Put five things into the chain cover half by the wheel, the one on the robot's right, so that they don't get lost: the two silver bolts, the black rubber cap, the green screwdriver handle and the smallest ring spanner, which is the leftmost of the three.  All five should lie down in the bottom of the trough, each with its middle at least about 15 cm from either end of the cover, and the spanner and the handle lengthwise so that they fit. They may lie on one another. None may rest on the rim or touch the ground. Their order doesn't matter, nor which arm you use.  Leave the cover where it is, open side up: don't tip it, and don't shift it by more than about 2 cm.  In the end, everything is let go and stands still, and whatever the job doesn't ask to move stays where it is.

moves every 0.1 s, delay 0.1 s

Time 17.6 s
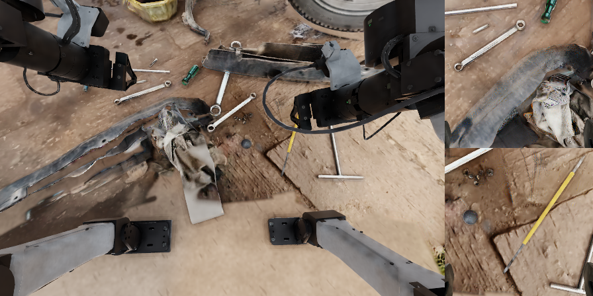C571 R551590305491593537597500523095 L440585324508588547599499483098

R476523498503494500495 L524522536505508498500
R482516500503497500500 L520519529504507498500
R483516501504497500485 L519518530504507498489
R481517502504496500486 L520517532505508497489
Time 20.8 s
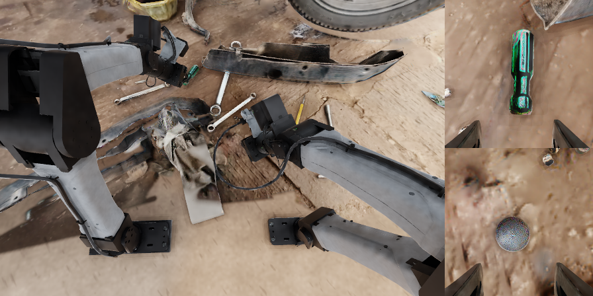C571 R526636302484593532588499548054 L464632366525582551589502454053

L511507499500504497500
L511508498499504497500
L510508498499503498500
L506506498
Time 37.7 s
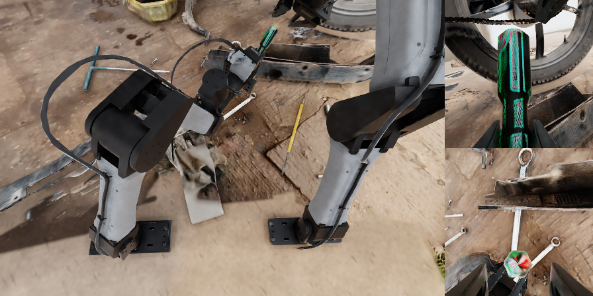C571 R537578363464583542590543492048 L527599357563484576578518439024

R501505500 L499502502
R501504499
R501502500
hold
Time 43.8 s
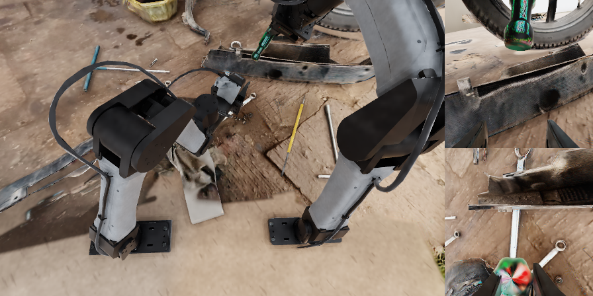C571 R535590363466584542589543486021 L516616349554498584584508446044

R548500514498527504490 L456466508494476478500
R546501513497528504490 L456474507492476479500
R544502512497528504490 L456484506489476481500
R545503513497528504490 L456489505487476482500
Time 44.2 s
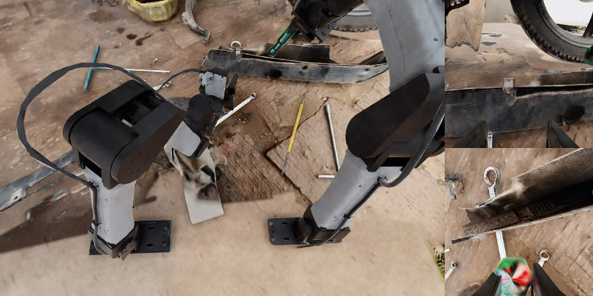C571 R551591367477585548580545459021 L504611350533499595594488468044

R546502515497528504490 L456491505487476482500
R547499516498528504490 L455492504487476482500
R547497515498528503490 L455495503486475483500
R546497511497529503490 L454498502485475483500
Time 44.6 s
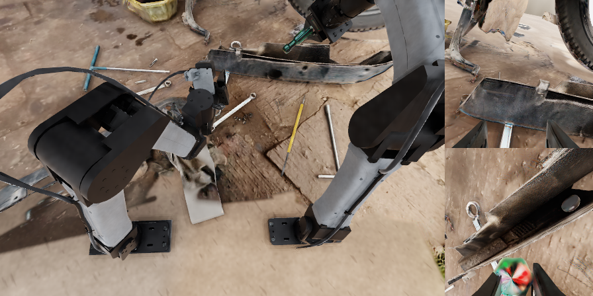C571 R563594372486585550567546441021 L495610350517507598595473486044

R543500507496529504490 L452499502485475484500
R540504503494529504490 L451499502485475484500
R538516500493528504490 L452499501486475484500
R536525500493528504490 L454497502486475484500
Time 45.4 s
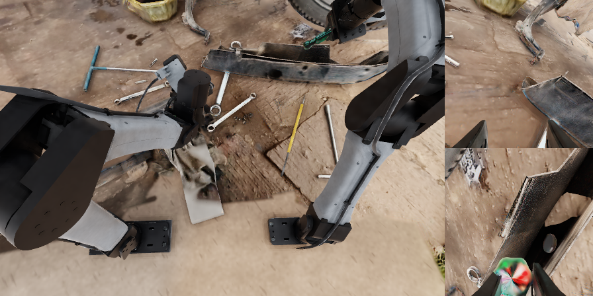C571 R582603378503588547532544416021 L476614350486536592583453531044

R505529501493504501490 L466486503494481489500
R504527500493503500490 L464488500492480488500
R504527501493503500490 L459489500490477487500
R503529502493503500490 L457488499489476486500
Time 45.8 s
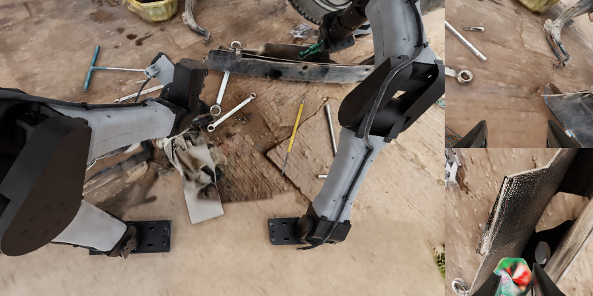C571 R583614380503591541530538413021 L468615350477548585572450548044

R502524500493504501490 L458490497488476486500
R502517498494505501490 L458494494487477486500
R502511496495507501490 L460496493486477485500
R502510494494508502490 L461500492485478485500
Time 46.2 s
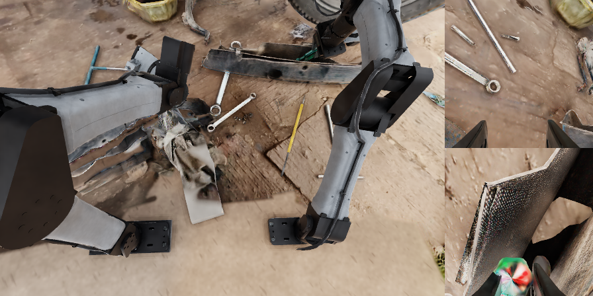C571 R583622382502593537528535410021 L457614351466560572552448568044

R503508494495507502490 L463504491484478485500
R503507494495506501490 L463511489482479486500
R502506493496504500490 L464517488480479486495
R502504494496503500490 L464518486479479486495
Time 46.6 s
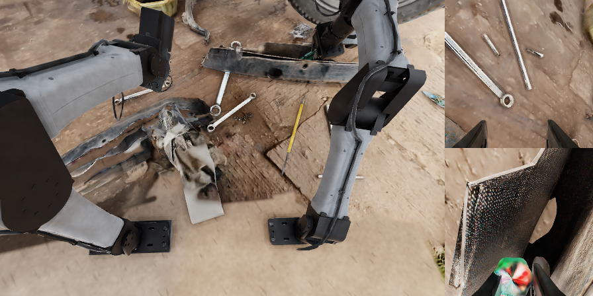C571 R583624382502594535523534409021 L445613352463575555527451583043

R503503494496503500514 L465515486480479486500
R503503494497503500512 L465513485480479486500
R501503493497502500509 L466513484480479486500
R500503492496501500500 L466513483479480485500
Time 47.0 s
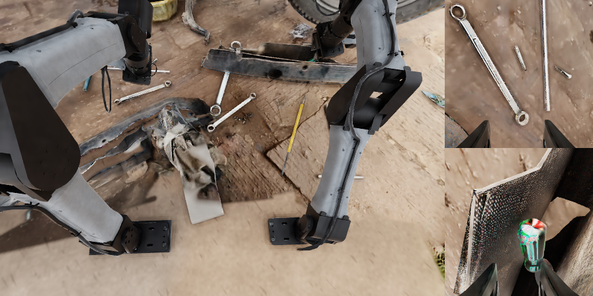C571 R584625382503594534521532408032 L434615353466586537503461592040

R500497494 L467513481479480485500
R500495496 L468513480478480485500
R500498497 L471513479478480485500
L474514477477480485500
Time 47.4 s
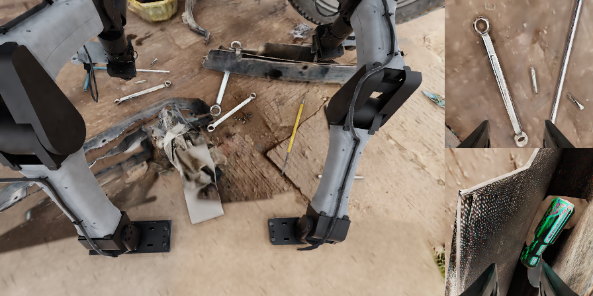C571 R584625381503594533521531407032 L425617354473594522483473595040

L477518475477480485495
L480520473477481485495
R500502501 L485527472481486489500
R500502502 L490530472485491493500
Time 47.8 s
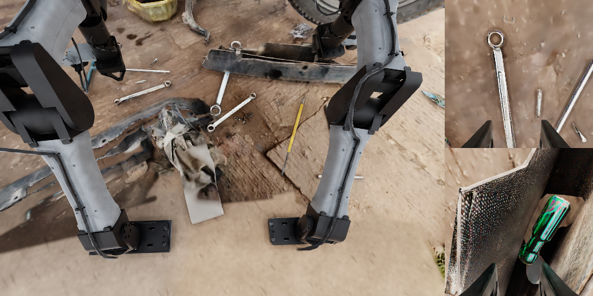C571 R584624381503595532521531407032 L417622354483598506464489593035

R500503502 L495529474488495496500
R499503501 L496525481491497497500
R499503500 L495520489495497498500
R500503500 L493518492497497499500
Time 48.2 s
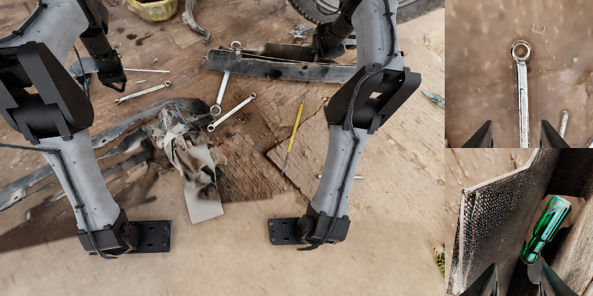C571 R584624381503594533521531407032 L416629350487599496461498592035

R500503499 L493518491496497499500
R500503499 L493515492496497499500
R499503499 L494513493497497500500
R499503499 L494515491496497500500
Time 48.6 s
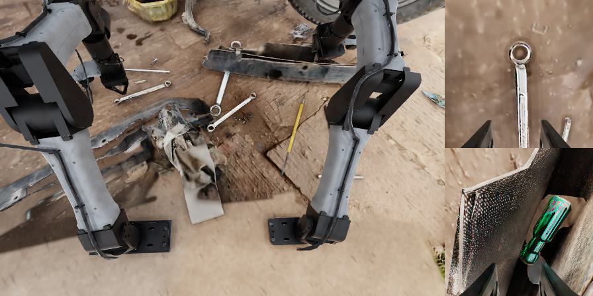C571 R584624381503595532521531407032 L415633350487599497461498592035

L494517489495497499500
L494513491495497500500
L494511491495497500500
L494510490495497499500
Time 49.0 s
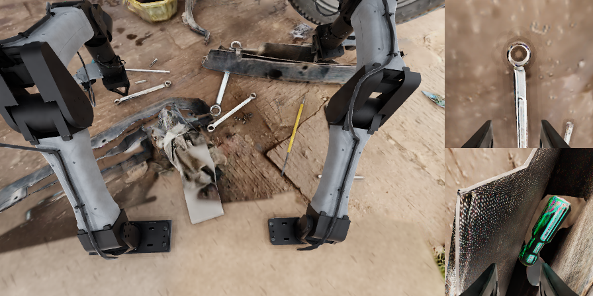C571 R584625381503595532521531407032 L415635350487599498461497592035

L494510489495497499500
L494510488494497499500
L495510488494497499500
L495508489494498499500
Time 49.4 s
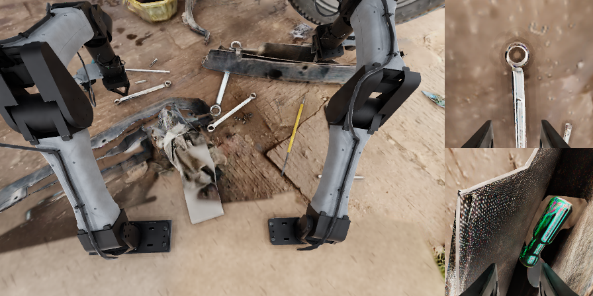C571 R584625381503595532521531407032 L415636350487599498460497592035

L498506490495498500500
L500502491496499500500
L501498494
L501498495
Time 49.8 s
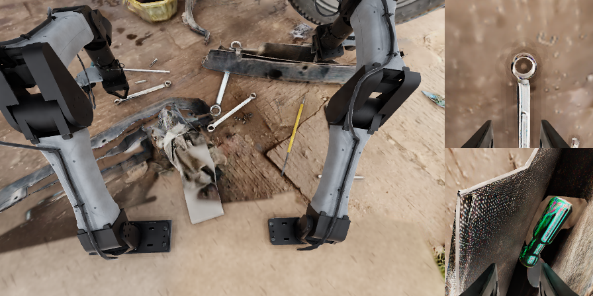C571 R584625381503595532521531407032 L414638348488599495458500591035

L501498497
L500498499
hold
hold
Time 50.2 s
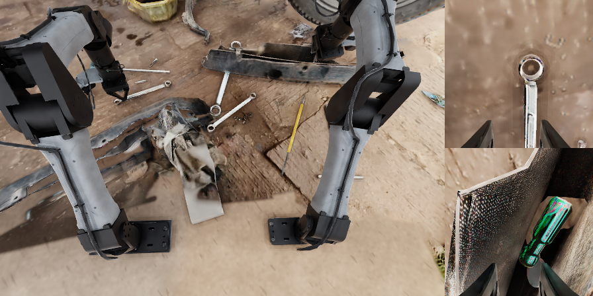C571 R584625381503595532521531407032 L414638347488599492458502591035

hold
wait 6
R500487497502496498500 L498503502
R501476495505493497500 L497508503
R501460495508493496500 L496511504501499500500
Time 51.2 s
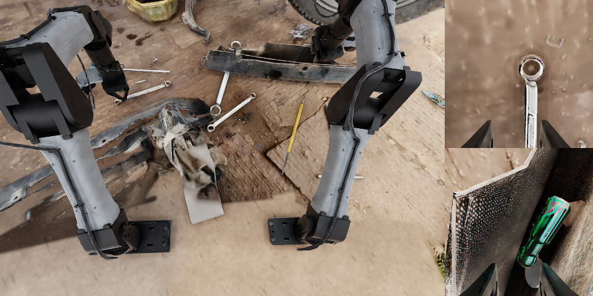C571 R584626379503595530521529407032 L414638347488599492458502591035

R502443501514494496500 L496514504
R502437507517495496500 L495516505
R502441505516490493500 L494520506501498500495
R502450503514484490500 L493523506500498500495
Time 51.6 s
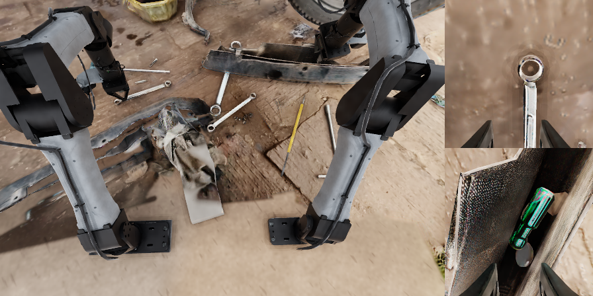C571 R583615375504594533527531409032 L414639347488599492458502591033

R502459502512479486500 L494523507
R502462503512476484500 L494521508
R500461504512474482500 L495517510503499501500
R498459505513474481500 L495515511504499501500
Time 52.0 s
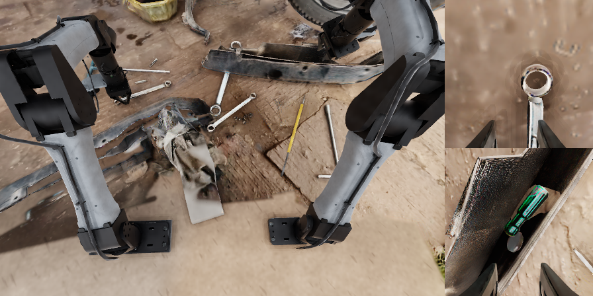C571 R582612370504594534544529415032 L413644347489599489458505590031

R495460507514473481500 L495517509503499501500
R492461508514473481500 L496520507502499500500
R490463509514473481500 L496520507
R490465510514473481500 L496520507
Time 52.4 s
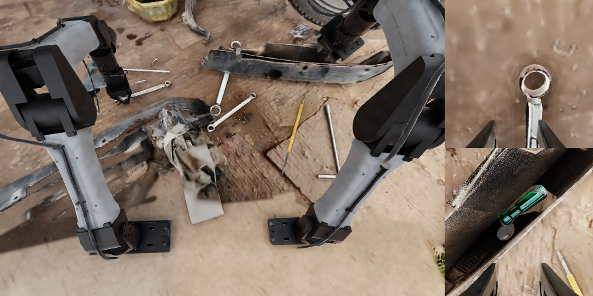C571 R580608367507592537567523429032 L413644347489599489458505590031

R489465510514473481500 L496520507
R488464510514473481500 L496520507
R487463510515474481500 L496520507502499500470
R487463510515474481500 L496520507502499500470
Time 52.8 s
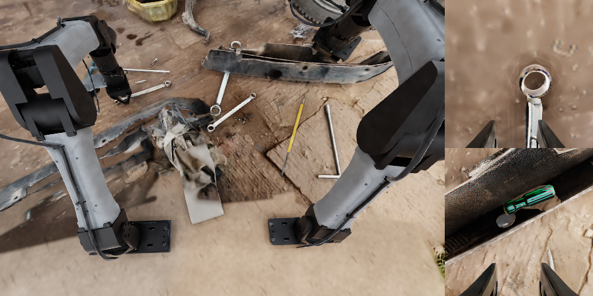C571 R575606364509591541585514450032 L413644348488599491457503590021

R487463510515474481500 L498504502499499499489
R487463511515474481500 L501488497497499498500
R492466513514481485500 L501488497497499498500
R492466513514482487505 L503473498
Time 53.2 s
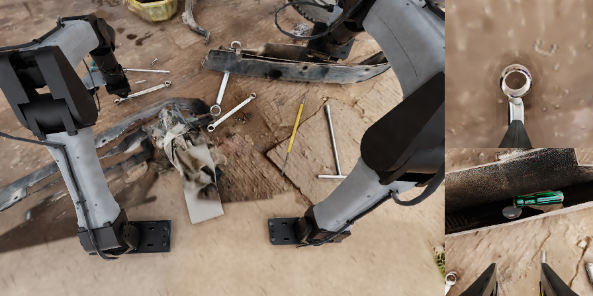C571 R570604361510588545596503472032 L412644350487599493457501590000

R492467513514483487505 L505459499
R492468511513484488500 L507453500
R490466511513483488500 L515451499501503498500
R489465511514482488500 L523454497502508497500
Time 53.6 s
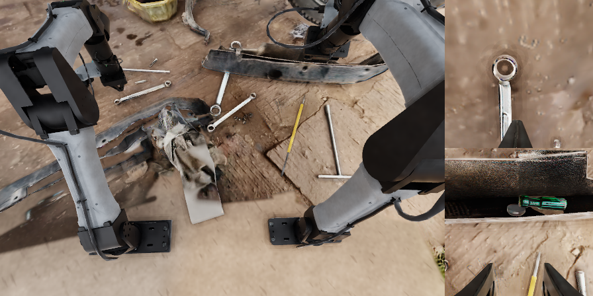C571 R567602360511587548599494488037 L411636353487599495456499590000

R490466510514482488500 L528454497504511496500
R489467510514483488500 L536445505509514496500
R489466511514483488500 L540435510513515496500
R489466511514483488500 L541428511516516495500
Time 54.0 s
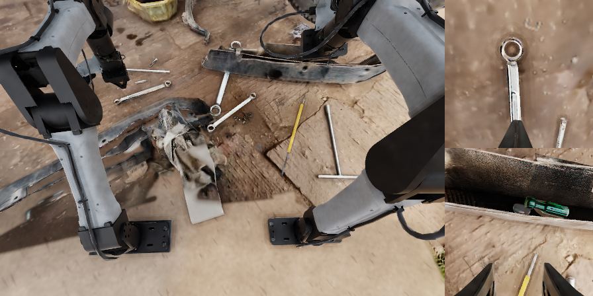C571 R564601358510585551599485506037 L418631353488599496463499593000

R492468512513487491500 L532437508513513496500
R492467512514487491500 L533442508513512496500
R491468512514486490500 L536447510513513496500
R489468510513484489500 L544444512515515495500
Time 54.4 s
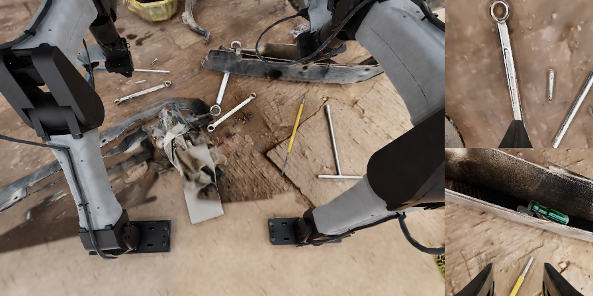C571 R561600357509584553596478519037 L426623356490599504472493596000

R491467512513487492500 L537445511515513496500
R491466512514486491500 L539442514518514495500
R490467510514485491500 L540443518520514495500
R487467509514484490500 L543445520521515495500
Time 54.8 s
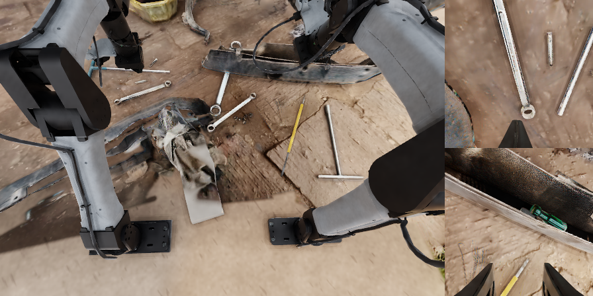C571 R559598356508583555591471530037 L435619358493599510481489598000

R486466509514483490500 L550450521521517495500
R486466510514483490500 L554454521521518494500
R487467509514483490500 L554456520521518494500
R490468511513487492500 L540458516518514495500
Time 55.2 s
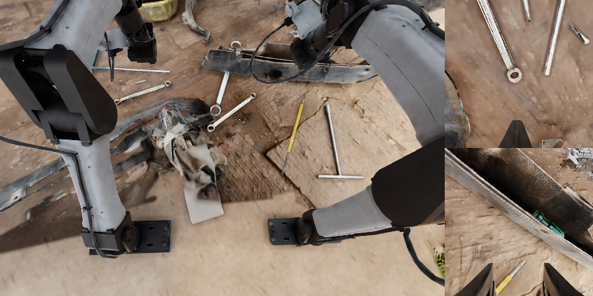C571 R555597354507582557583464543037 L448614362497598520493479598000

R490468511513487492505 L540456518519513495500
R489468510513486492505 L542455519520514494500
R487467509513484491500 L549454520521515494500
R489467509513487493500 L543455516518514494500
